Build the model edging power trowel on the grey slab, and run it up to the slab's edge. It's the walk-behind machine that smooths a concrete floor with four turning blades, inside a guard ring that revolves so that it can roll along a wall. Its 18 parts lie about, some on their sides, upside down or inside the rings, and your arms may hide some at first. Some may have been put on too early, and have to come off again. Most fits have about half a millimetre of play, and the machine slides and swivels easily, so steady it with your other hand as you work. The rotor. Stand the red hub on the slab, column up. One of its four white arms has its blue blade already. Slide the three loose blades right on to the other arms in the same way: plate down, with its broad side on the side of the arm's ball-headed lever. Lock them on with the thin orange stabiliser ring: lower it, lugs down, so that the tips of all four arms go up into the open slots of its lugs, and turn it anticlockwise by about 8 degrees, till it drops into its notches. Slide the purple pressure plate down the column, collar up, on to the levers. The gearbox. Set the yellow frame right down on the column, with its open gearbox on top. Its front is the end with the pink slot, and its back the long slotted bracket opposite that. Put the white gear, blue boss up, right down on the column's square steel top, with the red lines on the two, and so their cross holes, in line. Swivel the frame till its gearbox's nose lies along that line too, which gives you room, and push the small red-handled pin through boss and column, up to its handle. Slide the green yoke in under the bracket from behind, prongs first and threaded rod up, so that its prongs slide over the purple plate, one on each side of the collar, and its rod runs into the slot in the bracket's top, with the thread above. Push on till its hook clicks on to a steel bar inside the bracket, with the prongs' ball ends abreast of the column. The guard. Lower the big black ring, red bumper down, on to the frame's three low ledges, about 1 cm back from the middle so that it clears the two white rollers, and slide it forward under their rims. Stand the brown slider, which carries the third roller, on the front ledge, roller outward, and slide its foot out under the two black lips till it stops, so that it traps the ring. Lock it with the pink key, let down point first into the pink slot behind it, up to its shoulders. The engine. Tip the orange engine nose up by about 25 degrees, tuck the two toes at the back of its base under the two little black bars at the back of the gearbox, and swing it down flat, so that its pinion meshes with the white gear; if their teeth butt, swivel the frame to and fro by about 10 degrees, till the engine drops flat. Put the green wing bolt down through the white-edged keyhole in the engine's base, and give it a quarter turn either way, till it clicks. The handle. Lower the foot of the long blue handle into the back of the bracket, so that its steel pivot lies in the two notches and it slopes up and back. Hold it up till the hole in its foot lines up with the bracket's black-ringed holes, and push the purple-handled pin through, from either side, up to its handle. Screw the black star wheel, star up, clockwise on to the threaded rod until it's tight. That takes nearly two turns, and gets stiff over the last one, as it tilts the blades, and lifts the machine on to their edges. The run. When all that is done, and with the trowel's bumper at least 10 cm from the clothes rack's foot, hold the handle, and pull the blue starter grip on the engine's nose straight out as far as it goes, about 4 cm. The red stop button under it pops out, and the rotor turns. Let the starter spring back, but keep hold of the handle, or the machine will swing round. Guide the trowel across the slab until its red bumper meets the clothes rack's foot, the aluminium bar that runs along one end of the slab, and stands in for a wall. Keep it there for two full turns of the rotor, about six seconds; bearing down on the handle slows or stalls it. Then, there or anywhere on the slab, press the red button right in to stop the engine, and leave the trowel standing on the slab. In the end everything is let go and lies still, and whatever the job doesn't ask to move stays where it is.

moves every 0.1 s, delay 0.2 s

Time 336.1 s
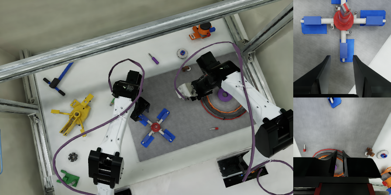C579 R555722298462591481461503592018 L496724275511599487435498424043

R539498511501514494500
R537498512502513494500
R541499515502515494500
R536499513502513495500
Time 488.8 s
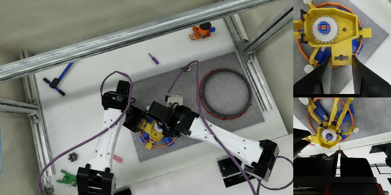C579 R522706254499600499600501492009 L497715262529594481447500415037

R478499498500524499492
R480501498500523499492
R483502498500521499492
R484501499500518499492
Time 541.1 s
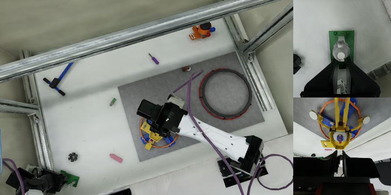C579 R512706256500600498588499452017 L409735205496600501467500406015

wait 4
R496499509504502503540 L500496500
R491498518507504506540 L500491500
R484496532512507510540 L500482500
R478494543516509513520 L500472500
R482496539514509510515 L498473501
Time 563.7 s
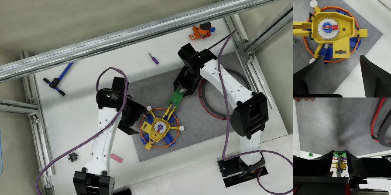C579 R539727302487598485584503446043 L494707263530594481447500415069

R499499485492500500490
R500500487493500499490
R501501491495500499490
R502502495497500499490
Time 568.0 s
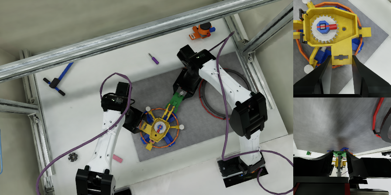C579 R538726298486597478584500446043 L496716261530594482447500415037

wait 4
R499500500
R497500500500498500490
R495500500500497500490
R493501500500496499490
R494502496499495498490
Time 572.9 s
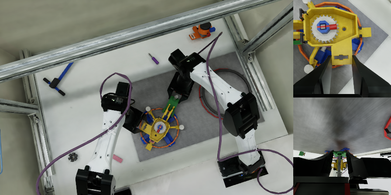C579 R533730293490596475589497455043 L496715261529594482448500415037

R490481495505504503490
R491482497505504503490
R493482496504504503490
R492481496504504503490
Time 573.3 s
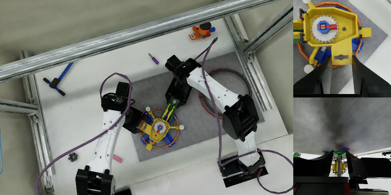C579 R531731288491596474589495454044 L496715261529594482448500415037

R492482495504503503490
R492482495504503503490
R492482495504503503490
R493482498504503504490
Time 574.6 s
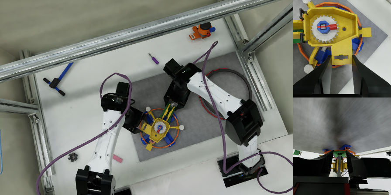C579 R529729286490597478588498452044 L496715261530594482448500415037

R497493498
R497494498
R497493497498502503490
R496493496498502504490
R496493495498503504490
R494493494497503504490
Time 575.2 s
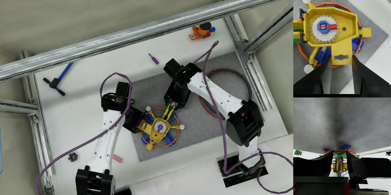C579 R529728286491597479587498452044 L497715261530594482447501415037

R492494494498502505490 L499502500
R490496493498501505490 L499502500
R489496491498501505490 L499502500
R488496490497500505490 L499502500
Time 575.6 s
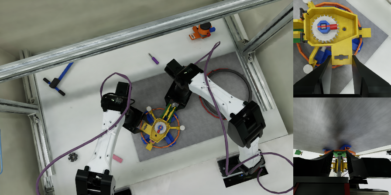C579 R530727285490597479586498450044 L497715261531593482447501415037

R487497488497500504490 L499502500
R492503490
R494508493
R494508493
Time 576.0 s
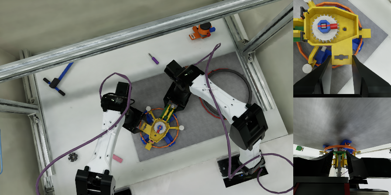C579 R527724283486597478586501449044 L496715261529594482448500415037

R494507494 L502501501
R495506495 L502501501
R495506496 L502501502
R495506496 L502501502
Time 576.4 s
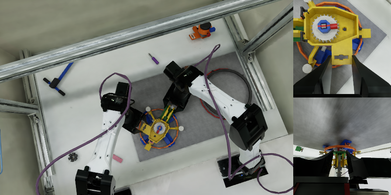C579 R527725282487597478586500448044 L496715261528594481448499415037

R495506496 L502501501
R495506496 L502501501
R496505497 L502501501
R500500500500500500490 L502500502
R500500500 L503500502
L503500503
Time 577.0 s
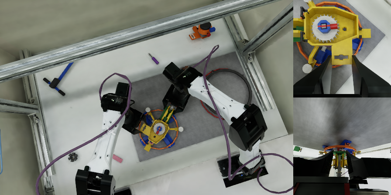C579 R526725281487597478586500449044 L495715260528594480447498415037

L503500503
R501500501 L502500503
R502500503 L502500502
R503501504500501500490 L502500502
R505501506501502500490 L502500502
R505502508 L502500502
R506503509 L502500502
R506505510 L502500502
R506507510 L502500502
R506508510
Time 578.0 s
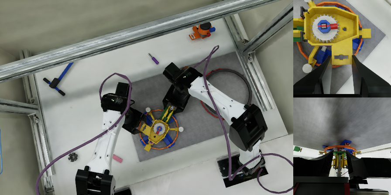C579 R527726281487597478586500449044 L496715260528594481447498415037

R506509510
R506508510
R505507510
R505507509 L500500498
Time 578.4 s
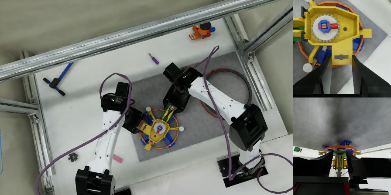C579 R527726281487597478586500448044 L496715261529594482447500415037

R505507509 L500499498
R505507510 L500500498
R505506510
R505506509
R505506508 L500500498
R504506507 L499500497
R503506505 L499500496
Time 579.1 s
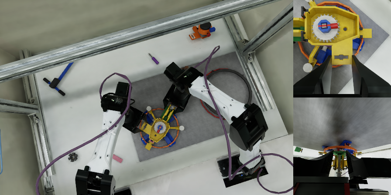C579 R527726282486596477585500448044 L496715262530594483448501414037

R503506504 L499500496
R503506504501501497490 L499500496
R503506503501501497490 L499500496
R503505503501501497490 L499500497
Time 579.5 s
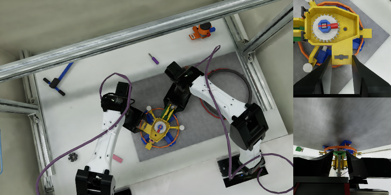C579 R527726282485596478585501448044 L496715262530594483449501414037

R502505502 L499500498
R502504502 L499500498
R501503501 L499500498
L499500498
L499500498
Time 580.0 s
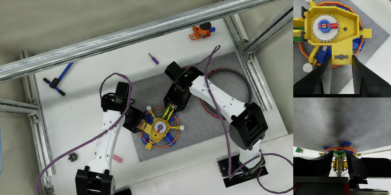C579 R528727283486597478585501448044 L496715262530594483448501414037

L499500498
L499500498
L499500498
L499500498
L499500498
L499500498
R499498499 L499500498
R499497498501500500490 L499500498
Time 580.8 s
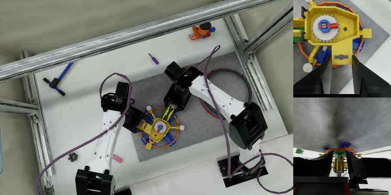C579 R528728283487597479585500448044 L496715262530594483448501414037

R498497497502499500490 L499500498
R497496496503499500490 L499500498
R496496495503499500490 L499500498
R496496494 L499500498
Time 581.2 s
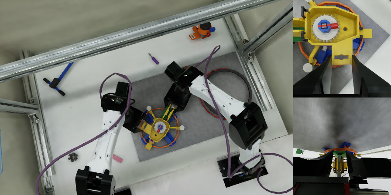C579 R528728283487597479585499447044 L496715262530594483448501414037

R494496492 L499500498
R494496491
R493495491502498501490
R493494491502498502490
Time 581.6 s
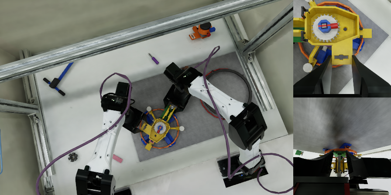C579 R528729283489597479584498446044 L496715261530594482448500415037

R493494490502498502490
R500500500500500500490
hold
hold
R498500499
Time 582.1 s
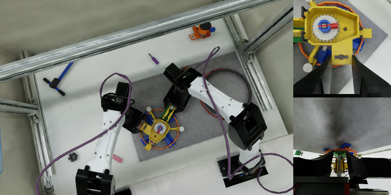C579 R528729282489597479584498446044 L496715261529594482447500415037

R498499499
R499498499501500501490
R500497499
R501496499502502502490
R501496499502502502490
R501495499502502502490
R501495499502501502490
R501495499
R501495499
R501495499
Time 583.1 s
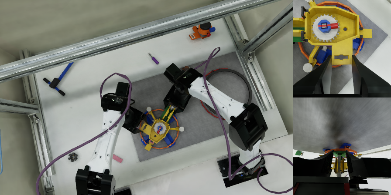C579 R528729282489597479583498445044 L496715261529594482447500415037

R501495499
R501496500
R501496500
R501496500
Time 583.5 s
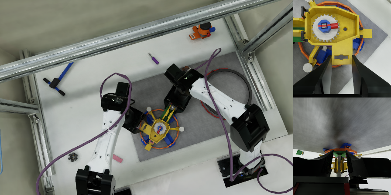C579 R528729282487597481583500444044 L496715261529594482447500415037

R501496500
R501497500
R501497500
R501497500
R501497500
R500497499
R500498499
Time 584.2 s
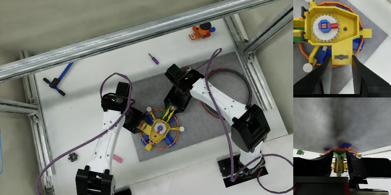C579 R528728282487597481583500444044 L496715261529594482447500415037

R500498499
R500498499
R500498499
R500498499
R500498499
R500498499
R500498499
R500498499
R499498499
R500498499
R500498499
R500497498
R500496498
R500496498
R500496498
R499496498
R499497498
R499497498
R499496498
R499497498
R499497498
R499497498
R499498498
R499498498
R499498498
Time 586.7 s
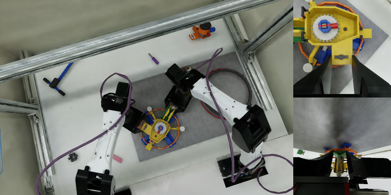C579 R529728282488598482583500444044 L497715261530594482447501415037

R499498499
R499499499
R499501499
R499503500499500501490
R499504500
R499505500498500501490
R500505500
R500505500
R501504500
R501504500
R502504500
R502504500
R502504500
R502504500
R502504499
R501504499
R501504499
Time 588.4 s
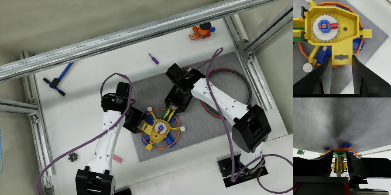C579 R529727282488598482583500444044 L497715261531593482447501415037

R501504498
R501504498
R500504498 L499501499
R500504498
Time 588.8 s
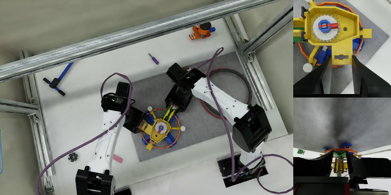C579 R529727283487597481583500444044 L497715261531593482447502415037

R500504499
R500503499
R501503499
R501503499
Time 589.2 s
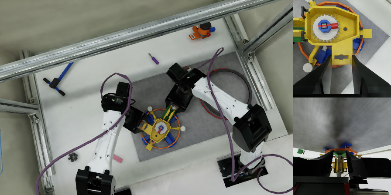C579 R529728282486597480583501444044 L497715261531593482447501415037

R501503499
R504505502501499497490
R506506504503500495490 L502499500
R506506504503500495490 L502499500
R505506504503500495490 L502499500
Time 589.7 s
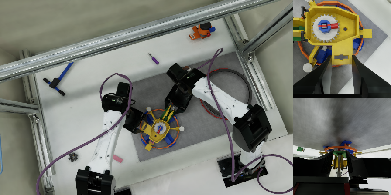C579 R528727281483596478583502444044 L496715261529594482448499414037

R505505504502500496490 L502499500
R505505503502500496490 L502499500
R503504502501500497490 L502499501
R503503502
R501503501
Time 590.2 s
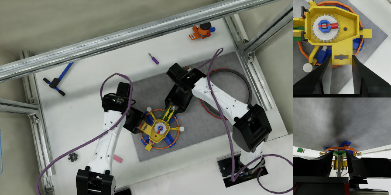C579 R529727282485597479583501444044 L497715261528594482448499415037

R500502500
hold
hold
hold
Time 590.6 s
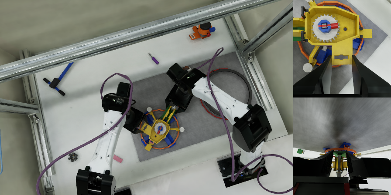C579 R529728282486597480583501444044 L497715261528594482447500415037

R499501498
R498501498
R497501497499499500490
R496501496
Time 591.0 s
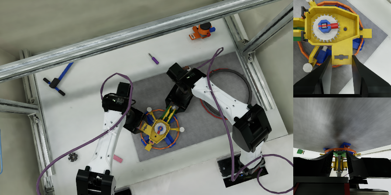C579 R529728282487597480583500444044 L497715261528594482447500415037

R495501495500498500490
R494500494
R493500493
R492500492
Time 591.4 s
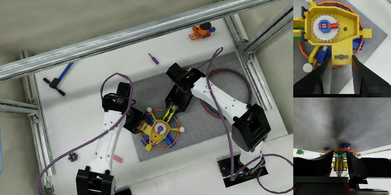C579 R529728282487597480583499445044 L497715261528594482447500415037

R492500492
R492500492
R492500492
R493500492
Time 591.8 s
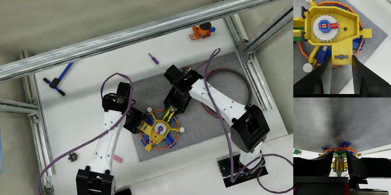C579 R528728280489597480584499446044 L497715261529594482447500415037

R493500493
R494500494
R495500496
R496500496
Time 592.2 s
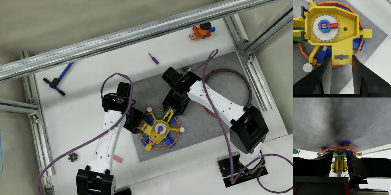C579 R527728279489597479585498447044 L497715261529594481447500415037

R496500496
R496500496
R496500496
R500500500500500500490
R500500500500500500490
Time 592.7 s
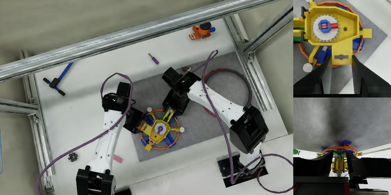C579 R527728278489597479584498446044 L497715261529594481447499415037

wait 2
R500499500
R499499499
R497499497
R496498494500500501490
R495498492
R494497490499499502490
